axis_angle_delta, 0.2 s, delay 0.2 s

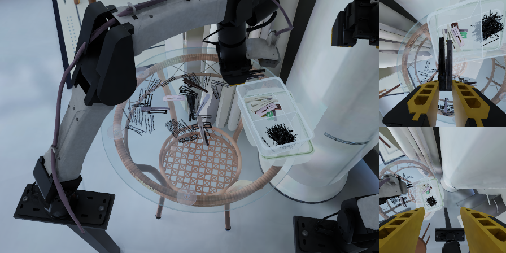R 275 -255 309, 46 -2 -89, 2 -100 3, 60. L 323 -46 137, 13 -17 -98, -98 -19 -9, 19. Camera -199 1 695, 54 7 -84, 12 -99 0

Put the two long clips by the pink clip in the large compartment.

right position: 0.0 0.0 0.0; rotation: 0.78 0.06 0.62 0.1; gripper: 6.0
left position: 0.1 -5.6 -3.2; rotation: -0.65 -0.38 0.66 6.3; gripper: 1.5
